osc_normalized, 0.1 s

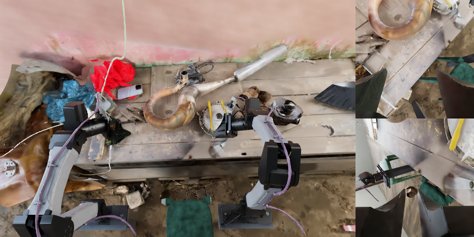R 326 -199 128, 20 80 -57, 12 -60 -79, 21. L 307 202 254, 55 -67 -50, -70 -69 16, 87. Camera -88 -38 981, 51 1 -86, -1 -100 -2

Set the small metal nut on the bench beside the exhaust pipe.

[0.010, 0.151, 0.036, 0.105, -0.017, 0.002, 1.00, 0.011, -0.097, -0.031, -0.068, -0.073, -0.114, -0.88]
